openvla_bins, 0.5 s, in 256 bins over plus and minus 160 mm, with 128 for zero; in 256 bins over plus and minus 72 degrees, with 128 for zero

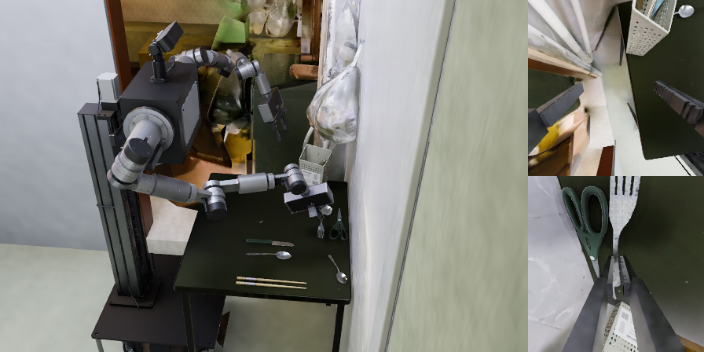R 214 156 2019, 39 57 72, -92 26 30, 8. L 75 -184 2265, 34 82 46, -27 56 -79, 91. Camera 1322, 0 -83 -56

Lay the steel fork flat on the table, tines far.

120 125 131 128 121 123 0 128 128 128 128 128 128 255
